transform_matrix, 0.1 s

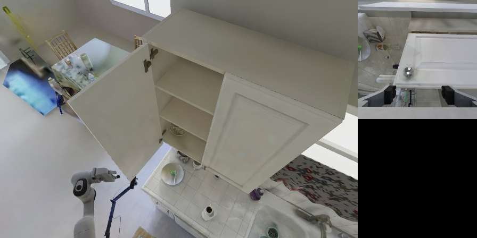R 324 481 546, 58 -81 2, 0 2 100, 75. Camera 193 -95 1843, 48 28 -83, 51 -86 0
matrix: 0.813 0.001 0.583 0.324 0.582 0.020 -0.813 0.481 -0.012 1.000 0.016 0.546; gripper: 0.075

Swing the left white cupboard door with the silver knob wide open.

matrix: 0.805 -0.002 0.593 0.324 0.593 0.003 -0.805 0.480 0.000 1.000 0.004 0.544; gripper: 0.078
